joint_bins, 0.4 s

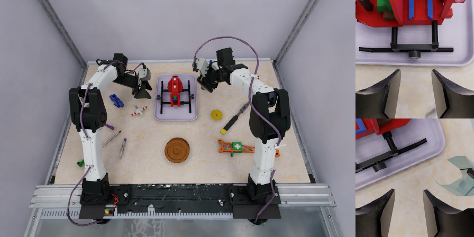R joints 13 119 95 -27 -28 -48, 503 -128 107, 43 58 -69, 89 -39 23, 45. L joints -5 134 114 -60 56 80, 473 143 83, 3 -84 -54, -100 -1 -3, 48. Camera -114 -18 855, 49 2 -87, 0 -100 -2

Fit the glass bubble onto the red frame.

136 116 95 188 173 166 129 128 128 127 128 128 128 141
